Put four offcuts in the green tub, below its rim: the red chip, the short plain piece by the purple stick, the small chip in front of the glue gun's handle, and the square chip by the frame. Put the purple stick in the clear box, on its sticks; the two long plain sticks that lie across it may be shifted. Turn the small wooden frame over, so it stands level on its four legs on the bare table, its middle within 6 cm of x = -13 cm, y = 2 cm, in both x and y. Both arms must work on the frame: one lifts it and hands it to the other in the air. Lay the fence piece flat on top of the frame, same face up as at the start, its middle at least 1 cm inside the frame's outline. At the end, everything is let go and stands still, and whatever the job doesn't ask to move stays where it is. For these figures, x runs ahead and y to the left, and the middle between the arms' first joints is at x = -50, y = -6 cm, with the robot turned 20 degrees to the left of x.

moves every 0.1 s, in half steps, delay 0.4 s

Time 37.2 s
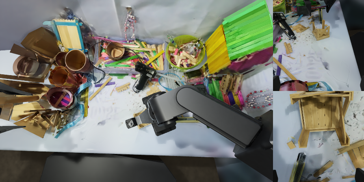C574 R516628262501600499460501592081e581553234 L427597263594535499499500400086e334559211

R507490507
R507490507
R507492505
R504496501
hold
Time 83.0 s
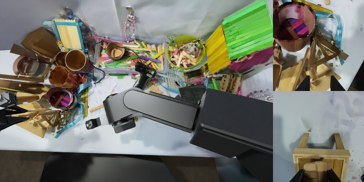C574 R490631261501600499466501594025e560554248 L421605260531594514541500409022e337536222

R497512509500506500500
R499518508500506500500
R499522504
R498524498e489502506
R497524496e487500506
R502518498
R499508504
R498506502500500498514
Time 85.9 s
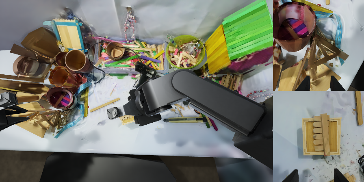C574 R505615265463592488470500595036e580547234 L421605260531594514541500409022e337536222

R508500501
R501500496
R501502494
R501502494
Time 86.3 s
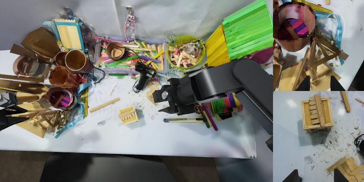C574 R520612270445583487479501598036e590549224 L421605260531594514541500409022e337536222

R503502495
hold
hold
hold
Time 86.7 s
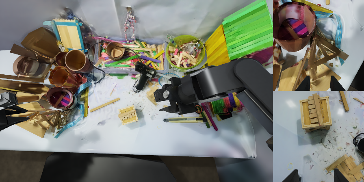C574 R520612270444582488479501598036e590550224 L421605260531594514541500409022e337536222

hold
hold
hold
hold
hold
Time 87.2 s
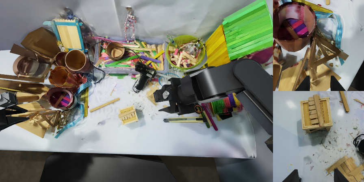C574 R520612270444582487479501598036e590550224 L421605260531594514541500409022e337536222

hold
hold
hold
hold
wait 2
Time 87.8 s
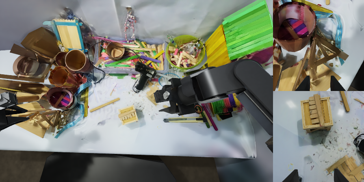C574 R520612270444582488479501598036e590550223 L421605260531594514541500409022e337536222

hold
hold
hold
hold
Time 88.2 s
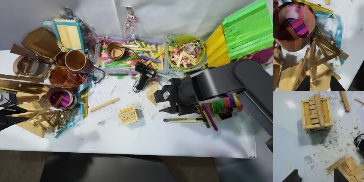C574 R520612270444582488479501598036e590550223 L421605260531594514541500409022e337536222

done
